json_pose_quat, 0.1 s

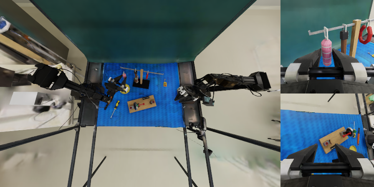R -96 -254 269, -48 54 -69, 19 84 51, 44. L 86 131 242, 87 -49 -2, -49 -86 -10, 23. Camera -158 7 802, 20 0 -98, 1 -100 0
{"right": {"position": [-0.096, -0.254, 0.269], "rotation": [0.270, -0.021, -0.919, -0.286], "gripper": 0.044}, "left": {"position": [0.086, 0.131, 0.242], "rotation": [0.145, 0.680, -0.217, 0.686], "gripper": 0.023}}

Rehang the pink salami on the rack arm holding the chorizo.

{"right": {"position": [-0.096, -0.253, 0.269], "gripper": 0.045}, "left": {"position": [0.057, 0.059, 0.249], "rotation": [0.153, 0.684, -0.222, 0.678], "gripper": 0.010}}
